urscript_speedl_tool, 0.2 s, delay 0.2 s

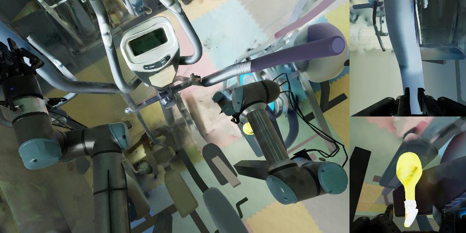R 510 1649 289, 72 57 -39, 50 -4 86, 70. L -422 534 281, -43 8 90, -90 0 -43, 18. Camera 2074, 0 98 18, 100 0 0

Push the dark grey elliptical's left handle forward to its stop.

speedl(in_tool([0.000, 0.000, 0.000, 0.00, 0.00, 0.00]), a=5) # right
rq_move(52) # right
speedl(in_tool([-0.002, -0.002, -0.011, 0.00, 0.00, 0.00]), a=5) # left
rq_move(204) # left
